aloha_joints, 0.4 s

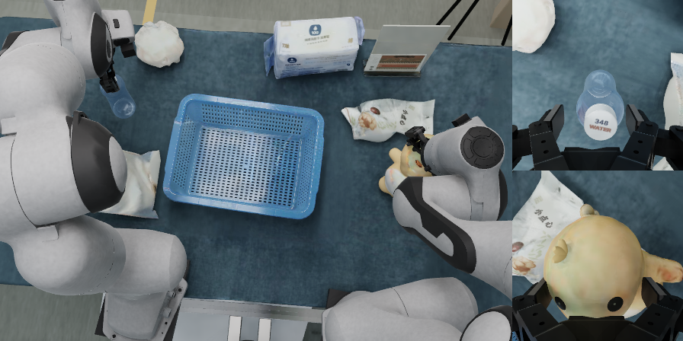R joints 25 -27 -48 -170 -40 160 15, 364 -306 153, 25 3 -97, -68 -71 -20, 85. L joints 9 -5 13 -146 2 141 39, 418 417 175, 0 0 -100, -90 -45 0, 60. Camera -67 -15 1288, 28 5 -96, 20 -98 0
[0.160, -0.085, 0.219, -2.543, 0.032, 2.459, 0.679, 0.71, 0.439, -0.464, -0.832, -2.963, -0.691, 2.793, 0.262, 1.00]

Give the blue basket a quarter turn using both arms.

[0.155, -0.096, 0.222, -2.547, 0.032, 2.451, 0.676, 0.71, 0.440, -0.476, -0.835, -2.974, -0.681, 2.794, 0.262, 1.00]
